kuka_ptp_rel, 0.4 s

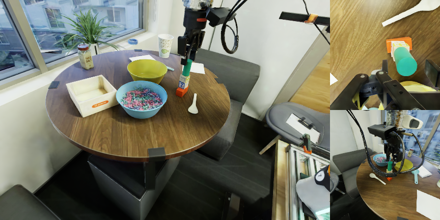R joints -4 10 2 -96 0 105 3, 609 -31 147, -3 0 -100, 12 99 -1, 57. Camera 407 514 394, 34 -67 -66, -85 -52 10

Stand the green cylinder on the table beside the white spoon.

PTP_REL {A1 -0.02, A2 -0.25, A3 0.01, A4 -1.59, A5 0.03, A6 1.80, A7 -0.06}
GRIP(57.0)
